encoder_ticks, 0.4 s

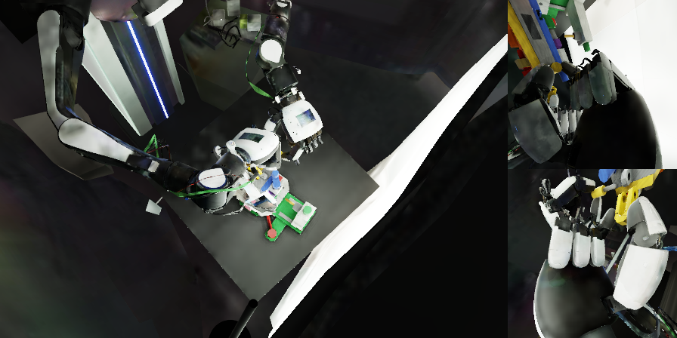R joints 13 -88 110 -127 89 14, 494 -73 242, -23 -12 -97, 25 -97 6, 18, tips 37 95 68, 39 51 73, 22 74 5, 36 74 -9, 47 74 -25. L joints 11 -65 53 84 42 -54, 492 15 179, 12 -89 -45, 99 13 0, 12, tips 43 -90 73, 42 -49 75, 28 -73 16, 41 -70 3, 56 -67 -11. Camera 691 -271 1244, -19 19 -96, 70 71 0
2198,1042,3303,608,3060,2205,18,37,95,68,39,51,73,22,74,5,36,74,-9,47,74,-25,2176,1305,2647,3008,2529,1430,12,43,-90,73,42,-49,75,28,-73,16,41,-70,3,56,-67,-11

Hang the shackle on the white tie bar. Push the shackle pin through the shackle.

2159,989,3364,624,3012,2257,0,37,95,68,39,51,73,22,74,5,36,74,-9,47,74,-25,2175,1305,2647,3008,2530,1431,0,43,-90,73,42,-48,75,28,-73,16,41,-70,3,56,-67,-11
